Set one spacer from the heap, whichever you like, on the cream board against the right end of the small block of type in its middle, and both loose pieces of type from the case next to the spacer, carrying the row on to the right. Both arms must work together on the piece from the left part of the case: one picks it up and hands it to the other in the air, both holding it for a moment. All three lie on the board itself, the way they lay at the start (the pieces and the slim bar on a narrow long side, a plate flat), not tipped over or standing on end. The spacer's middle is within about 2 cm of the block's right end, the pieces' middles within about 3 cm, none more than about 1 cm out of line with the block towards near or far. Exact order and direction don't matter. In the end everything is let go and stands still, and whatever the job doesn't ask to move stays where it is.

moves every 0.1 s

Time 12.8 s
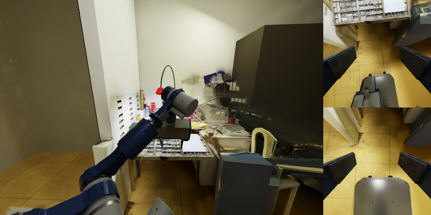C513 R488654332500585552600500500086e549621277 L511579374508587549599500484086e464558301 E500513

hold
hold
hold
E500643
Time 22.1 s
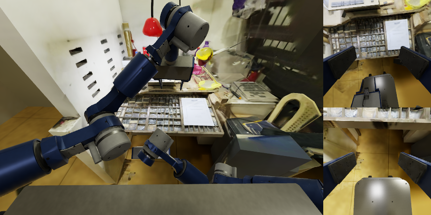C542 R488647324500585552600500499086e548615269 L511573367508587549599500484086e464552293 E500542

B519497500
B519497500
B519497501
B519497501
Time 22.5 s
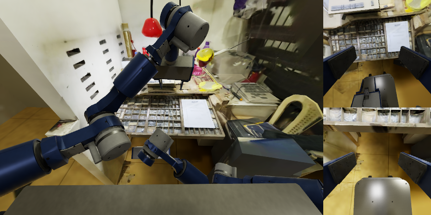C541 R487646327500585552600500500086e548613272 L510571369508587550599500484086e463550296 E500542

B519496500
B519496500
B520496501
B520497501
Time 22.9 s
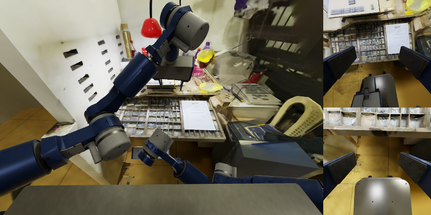C542 R485644326500585552600500500086e546612271 L509570368508587550599500484086e461548295 E500542

B520497500
B520497500
B519497500
B519497501
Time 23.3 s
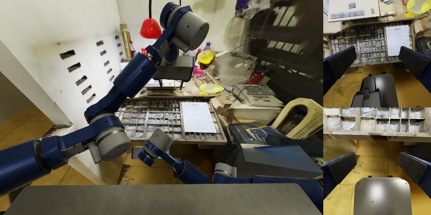C541 R489645327499585552600500501086e550612273 L511570370507587550599500486086e465549296 E500542

B519497501
B519497500
B519497501
B519497500
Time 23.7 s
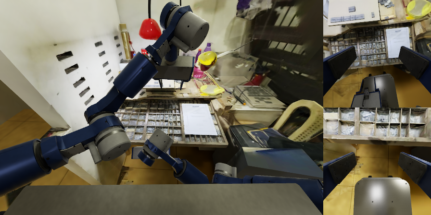C541 R488645325500585552600500501086e549613271 L511571368507587550599500485086e464549294 E500542

B519497500
B519496501
B520496501
B520496500
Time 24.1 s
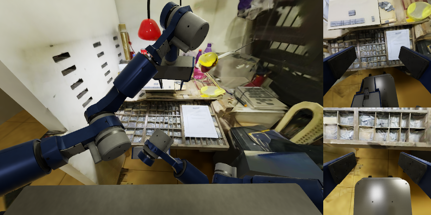C541 R488644327500585552600500501086e549612273 L510570370507587550599500485086e464549296 E500542

B520497500
B519497501
B519497501
B519497500
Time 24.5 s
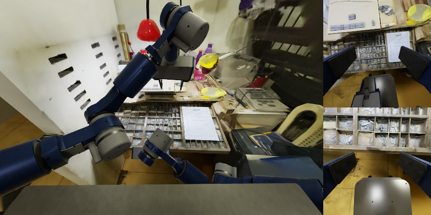C541 R489646326499585552600500501086e550614271 L512572369507587550599500485086e465551294 E500542

B519497500
B519497500
B519497501
B519497501
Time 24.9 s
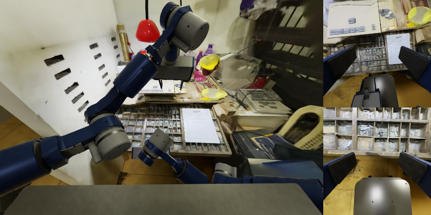C542 R487646326500585552600500500086e548613271 L510572369508587550599500485086e463550295 E500542

B520497501
B520497500
B520496500
B519496500
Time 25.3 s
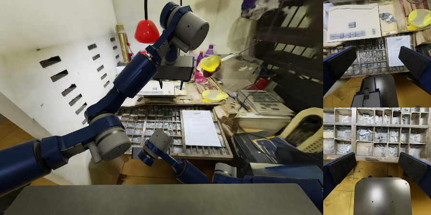C541 R488647328500585552600500500086e548614273 L511572371508587550599500484086e463551297 E500542

B519496501
B519497501
B519497500
B519497500
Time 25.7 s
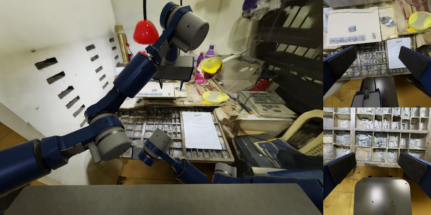C541 R489645327500585552600500500086e550613273 L512571370508587550599500485086e465550296 E500542

B519497501
B519497501
B520497500
B520497500
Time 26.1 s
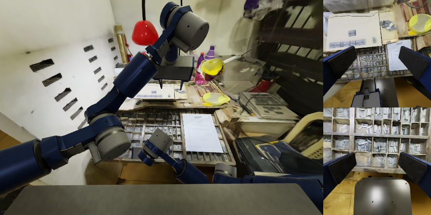C542 R486647325500585552600500499086e547614270 L510573368508587549599500484086e462551294 E500542

B520497501
B519497501
B519496500
B519496500
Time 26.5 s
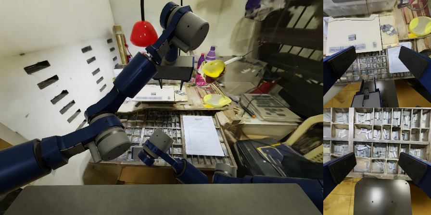C542 R487647324500585552600500499086e547614269 L510573367508587549599500484086e463551294 E500542

B519496501
B519497501
B519497500
B519497500
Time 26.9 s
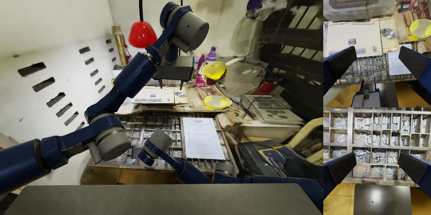C542 R489645324499585552600500501086e551613271 L512571368507587550599500486086e465550293 E500542

B520497501
B520497500
B515497500
B509498500
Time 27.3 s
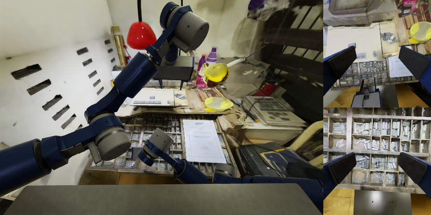C541 R484644329500585552600500499086e544612273 L507570371508587549599500484086e459549297 E500542

hold
hold
hold
hold
R500501500501500500460 L503505500500498500460
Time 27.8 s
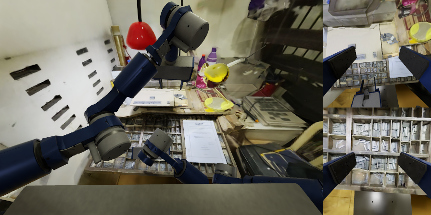C541 R491640322500585552600500501075e552608268 L514566365507587550599500486076e467545291 E500542

R500503500502500500460 L507509500501497500460
R500505500502500500460 L509511500501497500460
R500505500501500500465 L508511499501497500474
R500505500501500500481 L507511499501496500489
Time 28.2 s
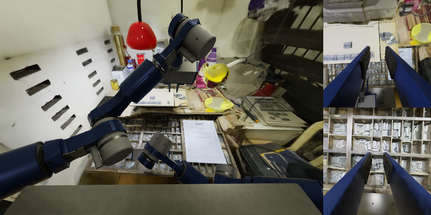C541 R491641322499584554600501501020e553609267 L517571365505586551600500491027e469546289 E500542

R501505500502501500493 L508512500501496500500
R501505500 L508511500501497500500
R500505500502500500500 L508510500501497500500
R500505500 L508510500501496500500
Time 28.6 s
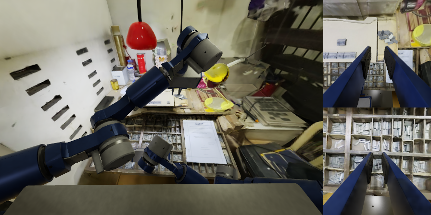C541 R491643322499583556600501500016e554610266 L520576365502585552600500496025e471547288 E500542

R500505499 L508511499501496500500e501500500
R500505500502500500500 L508511499501497500500e500500500
R501505500 L507511500501497500500
R501503500 L504506500
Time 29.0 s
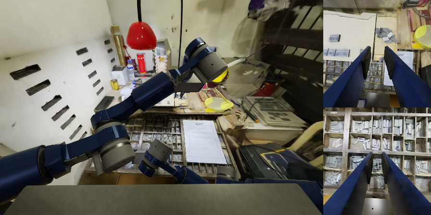C541 R491645322499582557600501500016e555611266 L523580365499584554600500501025e472546287 E500542

R500502500 L504505500501498500500
R500503500502500500500 L505507500
R500503500 L506507499501498500500
R500503499 L505506500501497500500
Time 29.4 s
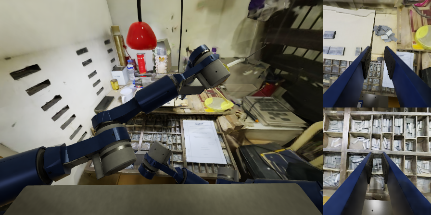C541 R491646322499581559600501500016e556612265 L525583365497584555600500504025e473546285 E500542

R500503500 L505505500
R500503500501501500500 L505505500501498500500
L503504500
R500503499 L501502500e497499504
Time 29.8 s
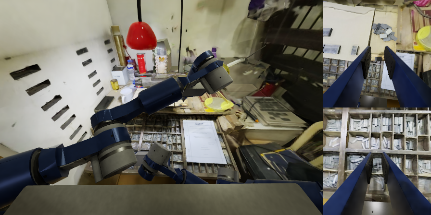C541 R491648322500581559600501500016e556612265 L527585365496583556600501507025e474544284 E500542

R500505500 L500503500e496502505
R500505500 L499505500
R500504500 L500505500
R500504500 L500504500
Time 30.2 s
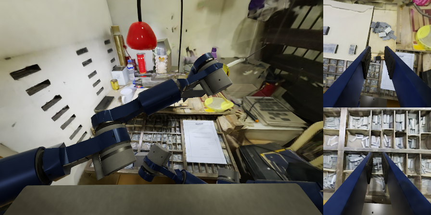C541 R491649322500581559600501500016e556613264 L527587365496583556600500506025e473545285 E500542

R500505500 L500503500
R500505500 L500504500
R500505500 L500504500
R500504500 L500504500
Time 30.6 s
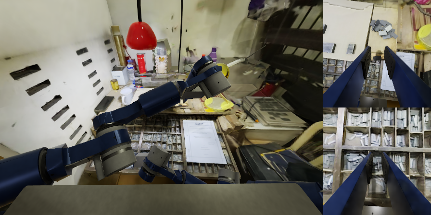C541 R491651322500581559600501500016e557613264 L527588365496583556600500506025e473547285 E500542

R500504500 L500503500
R500505500 L500503500
R501505500 L500504500
R501503499 L500503500
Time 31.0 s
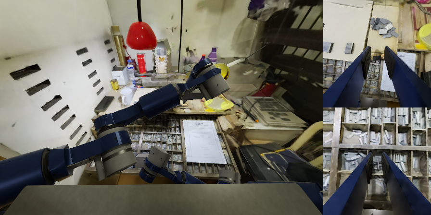C541 R491653322500581559600501500016e557613264 L527590365496583556600500506025e473548286 E500542

hold
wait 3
R500501500 L500501500
R500503500 L499502500
R501504500 L499503500
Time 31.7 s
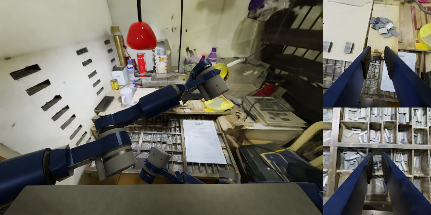C541 R491654322500580559600501500016e558614263 L527590365496583556600500506025e473549286 E500542

R501505500 L499503500
R501505500 L499502501
R500504500 L500502501
R500502500 L500502500
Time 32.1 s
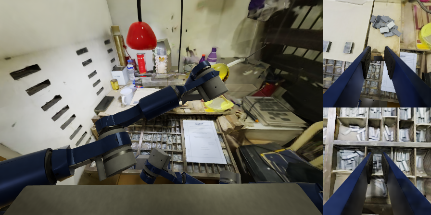C541 R491656322500580559600501500016e558614263 L527591365496583556600500507025e473550286 E500542

hold
hold
hold
hold
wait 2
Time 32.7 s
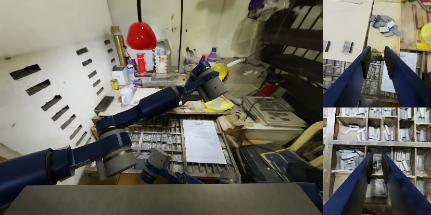C541 R491656322500580559600501500016e558614263 L527592365496583556600500507025e473551286 E500542

R500500500500500500484 L500500500500500500489
R500500500500500500484 L500500500500500500489
hold
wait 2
L500500500500500500507
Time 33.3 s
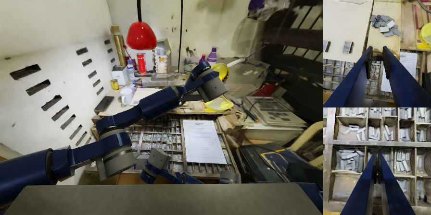C541 R491656322500580559600501500001e558614263 L527592365496583556600500507018e473551286 E500542

hold
hold
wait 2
R500497500 L498494501500502500500
R500495500 L497488502501504499500
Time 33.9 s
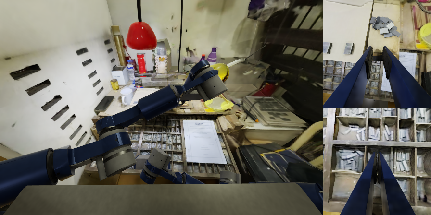C541 R491656322500581559600501499001e558614263 L527590365498583556600500504018e472552287 E500542

R500494500 L496486502501504499500
R500494500 L496487502501504499500
R500494500 L497487502502504499500
R500492500 L493493504503509498500
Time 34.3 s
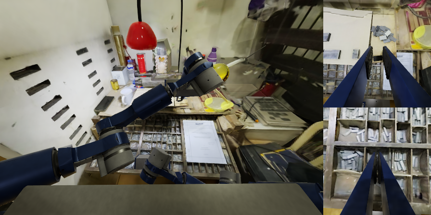C541 R492654322500581559600500499001e558614263 L525584366504581558600498496018e469556289 E500542

R500489500 L489497506504514498500
R500491500 L490502505502510499500
R500491500 L491502504503510498500
R501489500 L490500505504514497500
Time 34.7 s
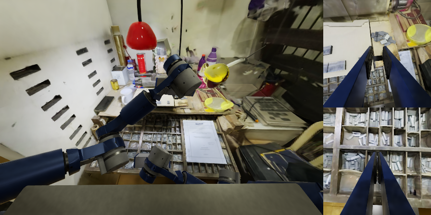C541 R492650322500580559600500499001e557613264 L521583368517577561597496478018e461569294 E500542

R500492500 L490503505502510498500
R502492500 L491501505503510498500
R503490500 L490499506504514498500
R502492500 L491502505503510498500
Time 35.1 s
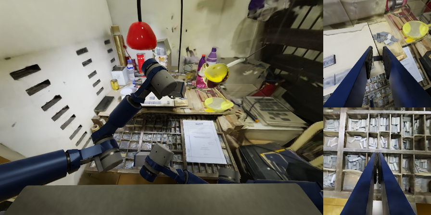C541 R493647322500580559600500499001e557613265 L517584371530574560592495461018e453578297 E500542

R504493500 L491501504503510498500
R506491499 L489500505503514498500
R505493499 L491500505502510498500
R506494499499501500499 L491500505501510499500
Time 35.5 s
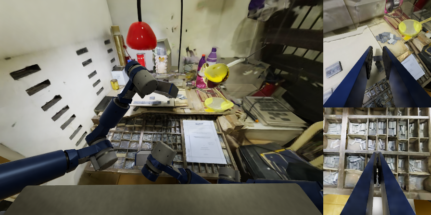C541 R494644321500581559600501499001e557613265 L514584372542571557584494446018e445583299 E500542

R508493499 L490500505502514499500
R506494500 L490500505501510499500
R507495499 L491500504500511499500
R509495499499501500499 L489499506501515499500
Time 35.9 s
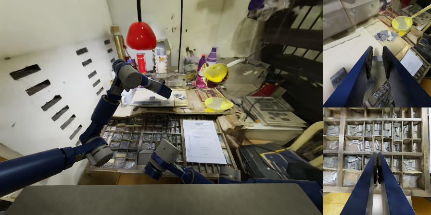C541 R498641321501581558600501498001e558613266 L510584374553569549571494430018e438584301 E500542

R507496499 L490499505501511499500
R507496499 L492499504500510500500
R508496499 L492499504500512500500
R507496499499501500499 L490498506501511500500
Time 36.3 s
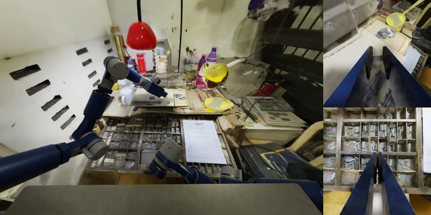C541 R501640320501582558600501497001e560613266 L506584376561569539559495419018e432582304 E500542

R506496499 L491499504500510500500
R506496499 L492499504500509499500
R506497500 L493499504500509499500
R505497500 L494500503500508500500
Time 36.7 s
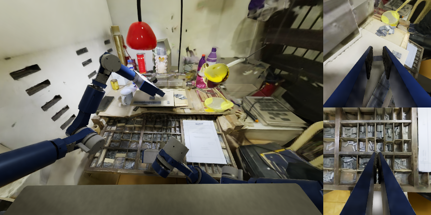C541 R503639320501582557600501497001e561614267 L503584377566569531546495412018e427579306 E500542

R504498500 L496499502500505500500
R503498500 L496500501500503500500
R502498499 L496502501
R502498500 L496503501500502500500
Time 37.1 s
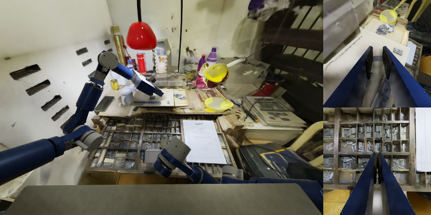C541 R504638320501582557600501497001e561614267 L501585378567569528542495410018e426578307 E500542

R502499500 L496502501500503500500
R502499500499501499499 L497502501
R502499500 L497502501500502500500
R502498500 L496502500500503500500
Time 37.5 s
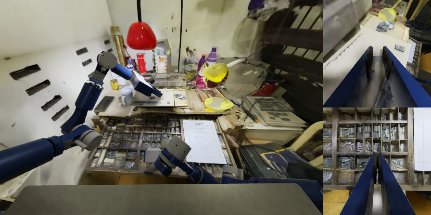C541 R505638320503583556600500496001e561614267 L500586378568569525539495408018e424577308 E500542

R502499500 L496502501
R502499500 L497502501500502500500
R501498500 L497502501501503500500
R501498500 L496502501
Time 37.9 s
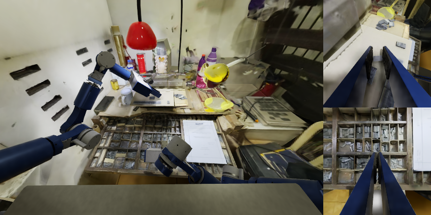C541 R506637319503583556600500496001e561614268 L498587378569568523536496407018e423577308 E500542

R502499500 L496502501500502500500
R502499499 L498501500
hold
hold
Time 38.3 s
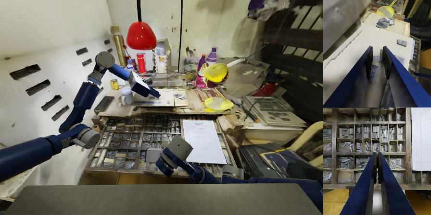C541 R506637319503582556600500496001e562614268 L497588378569569522534495406018e422577308 E500542

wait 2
L499502501
L498503501
L498503501
L498504501
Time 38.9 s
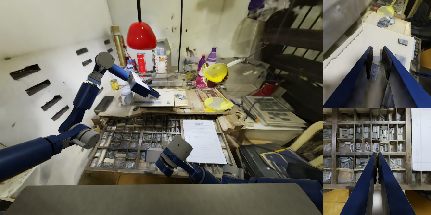C541 R506637319503582556600500496001e562614268 L497588379569569522534496406018e422577308 E500542

L499502501
hold
hold
hold
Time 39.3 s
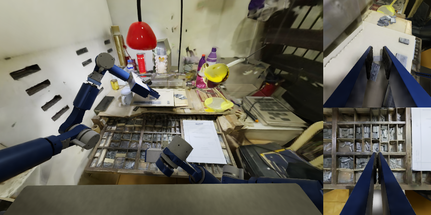C541 R506637319503583556600500496001e562614268 L496589379569569522534496406018e422577308 E500542

L500500500500500500514
hold
L500500500500500500495
L500500500500500500490
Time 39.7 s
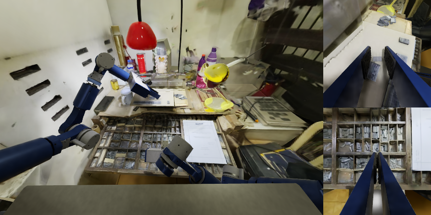C541 R506637319503583556600500496001e562614268 L496589379569569522534496406024e422577308 E500542

hold
hold
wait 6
R500495503 L497494497500499500500
R500490505 L495490494499497500500
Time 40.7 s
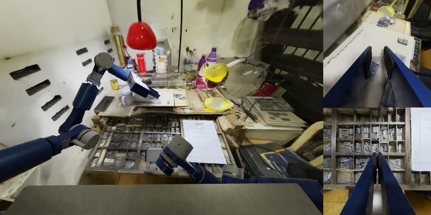C541 R507637320503583556600499496001e561614268 L496588379570568523535495406022e422578308 E500542

R500487505501499501499 L494489494499496501500
R500487505 L494489494499497501500
R501488505 L494489494499497501500
R501491504501499500499 L495492495499497501500
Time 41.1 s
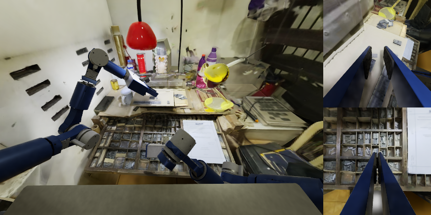C541 R507631322502582557600500497001e560612271 L494583376567569525540494409022e421578308 E500542

R500490504 L493496495499496501540
R501488505 L491499494498494501540
R501486506501499500499 L490501494498493502540
R500486506 L489501494498493502524
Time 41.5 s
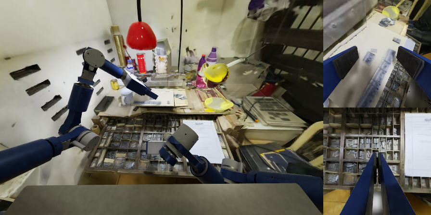C541 R507626324501581558600500498001e560610273 L490582373564571529548493413081e421580307 E500542

R500487505 L489501494498493502508
R500487505501499500499 L490502493498493502500
R501486506 L490502493499493502500
R501486506 L489502494499493501500
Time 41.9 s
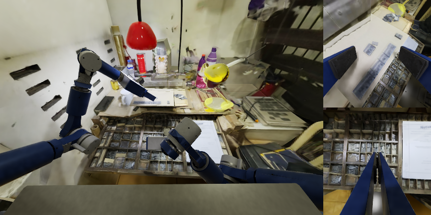C541 R508621327501581559600500499001e558607276 L485583371558574534558492419085e421582306 E500542

R500486506501499500499 L489502494498493501500
R500487505 L490502494498493502500
R501487505 L490502494498493502500
R501487505501499500499 L489502494498493502500
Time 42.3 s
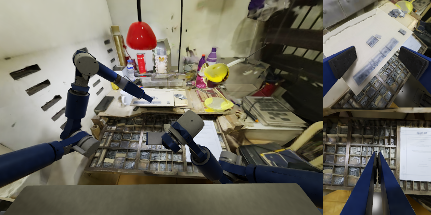C541 R508615329500580560600500501001e557604278 L481584368553576538566491426085e421584306 E500542

R500486506 L489502493498493502500
R500486506 L490502493498493502500
R500487505501499501499 L490502494498494501500
R501487505 L490501494498494501500
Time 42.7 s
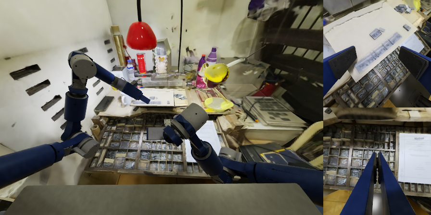C541 R508610331499579561600500502001e556601280 L476585365547578540573491433085e421585305 E500542

R501487506 L489501494498493502500
R501487506501499500499 L489502494498493502500
R500486506 L490502494498493502500e506503497
R500487505 L490502494499493502500e506503497
